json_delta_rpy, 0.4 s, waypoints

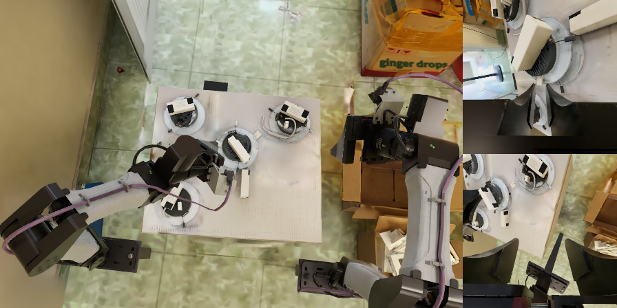R 293 -276 190, 39 42 -82, 24 -90 -35, 84. L 294 43 63, 46 -64 -62, -72 14 -68, 18. Camera 31 -28 1037, 25 3 -97, 11 -99 0

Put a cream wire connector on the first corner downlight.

{"right": {"rotation": {"roll": 0.0, "pitch": 0.1, "yaw": 0.0}}, "left": {"position": {"x": 9.2, "y": -1.0, "z": -8.4}, "rotation": {"roll": 0.0, "pitch": -0.3, "yaw": -0.2}, "grip": 0.20}}
